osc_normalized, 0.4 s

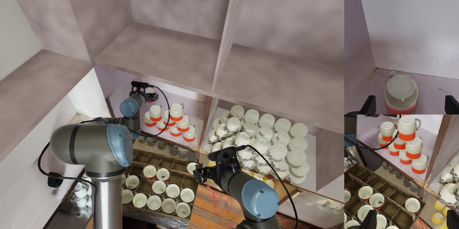R 454 -40 273, 56 43 -71, 61 -80 0, 87. L 857 369 120, 85 8 -52, 10 -100 1, 87. Camera 80 -20 1002, 59 19 -78, 30 -95 0

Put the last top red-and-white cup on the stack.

[0.000, 0.000, 0.000, 0.000, 0.000, 0.000, -1.00, 0.022, 0.046, -0.048, -0.007, 0.017, 0.011, -0.99]
